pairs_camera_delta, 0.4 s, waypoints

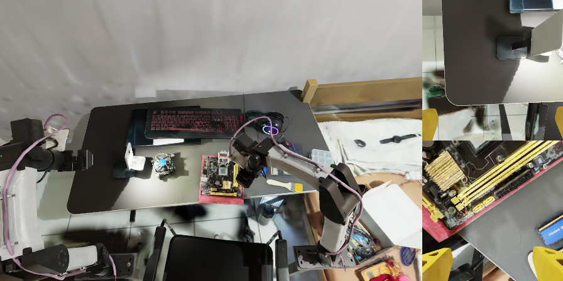R 151 143 957, -6 46 89, 60 -69 40, 66. L -456 68 771, -1 12 99, 100 -6 2, 94. Camera 972, -3 -56 -83

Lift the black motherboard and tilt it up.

R: position x=-68 y=+24 z=-4 rotation rx=-0.6 ry=-11.0 rz=-17.6 grip=+1 | L: position x=+0 y=+0 z=+0 grip=+1
